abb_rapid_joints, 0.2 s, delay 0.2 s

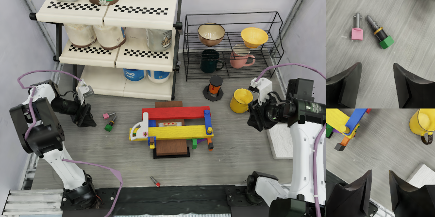R joints -15 56 65 -70 -30 -42, 211 -289 224, 54 39 -75, 58 -82 0, 28. L joints 22 107 73 -65 48 79, 312 321 77, 19 -73 -66, -83 -48 29, 53. Camera -193 21 953, 53 0 -85, -2 -100 -1
T_ROB_R: MoveAbsJ [-15.3,56.4,65.4,-69.9,-30.3,-41.7], vmax, fine, tool0;
T_ROB_R: g_MoveTo 28.2;
T_ROB_L: MoveAbsJ [21.9,106.7,72.7,-64.8,47.8,79.1], vmax, fine, tool0;
T_ROB_L: g_MoveTo 52.9;

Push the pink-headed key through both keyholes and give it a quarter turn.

T_ROB_R: g_MoveTo 28.6;
T_ROB_L: MoveAbsJ [28.7,113.3,59.3,-41.6,70.3,96.8], vmax, fine, tool0;
T_ROB_L: g_MoveTo 53.2;
